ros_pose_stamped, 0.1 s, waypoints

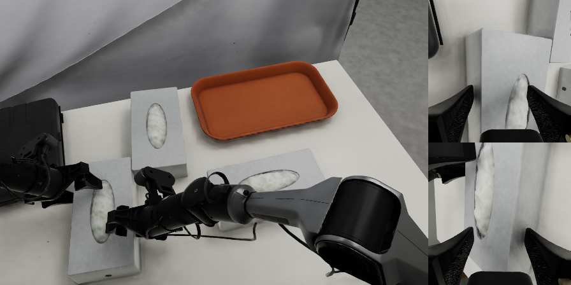R 337 112 67, 28 69 -66, -2 -69 -73, 65. L 449 189 68, 10 -52 -85, -8 -85 52, 70. Camera 29 18 733, 56 -17 -81, -28 -96 0
right_pose: {position: {x: 0.3367, y: 0.1119, z: 0.0667}, orientation: {x: -0.910, y: 0.063, z: -0.124, w: 0.390}}
right_gripper: {position: 0.0654}
left_pose: {position: {x: 0.4493, y: 0.1885, z: 0.0680}, orientation: {x: 0.961, y: -0.025, z: 0.058, w: 0.271}}
left_gripper: {position: 0.0702}

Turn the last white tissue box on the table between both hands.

right_pose: {position: {x: 0.3431, y: 0.0912, z: 0.0841}, orientation: {x: -0.924, y: -0.030, z: -0.160, w: 0.345}}
right_gripper: {position: 0.0655}
left_pose: {position: {x: 0.3994, y: 0.2120, z: 0.1099}, orientation: {x: 0.975, y: -0.023, z: 0.073, w: 0.210}}
left_gripper: {position: 0.0699}
